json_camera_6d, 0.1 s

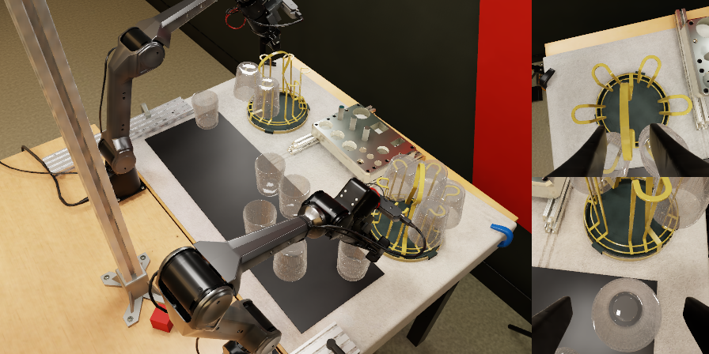R 202 123 1011, 43 26 87, 68 54 -50, 99. L 18 -371 1302, 36 39 85, 49 70 -53, 37. Camera 969, 0 -68 -74
{"right": {"position": [0.202, 0.123, 1.011], "rotation": [0.601, -0.797, -0.055, 0.676, 0.543, -0.498], "gripper": 0.099}, "left": {"position": [0.018, -0.371, 1.302], "rotation": [0.794, -0.605, -0.063, 0.489, 0.696, -0.526], "gripper": 0.037}}

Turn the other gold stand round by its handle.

{"right": {"position": [0.201, 0.151, 1.043], "rotation": [0.604, -0.795, -0.054, 0.674, 0.546, -0.498], "gripper": 0.100}, "left": {"position": [0.027, -0.360, 1.326], "rotation": [0.792, -0.606, -0.067, 0.489, 0.697, -0.525], "gripper": 0.036}}
